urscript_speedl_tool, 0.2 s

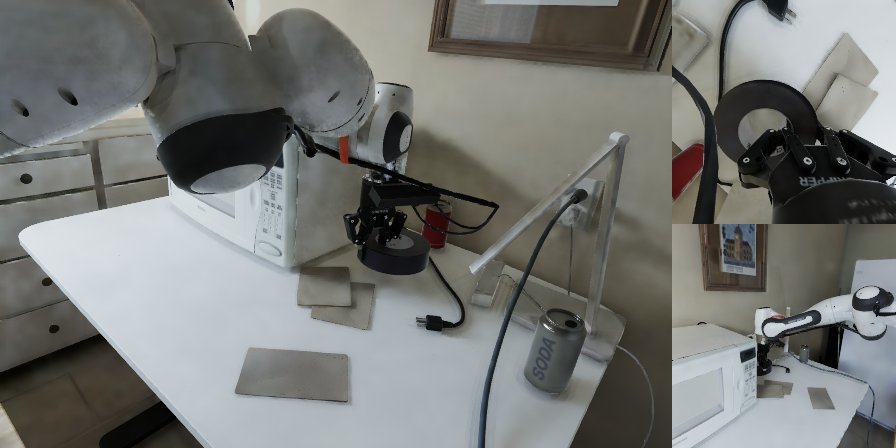R 106 410 825, -1 100 0, -92 -1 -40, 44. Camera 479, 3 39 92, 100 -7 0

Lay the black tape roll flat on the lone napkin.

speedl(in_tool([0.001, 0.000, -0.002, 0.00, 0.00, 0.00]), a=5)
rq_move(245)
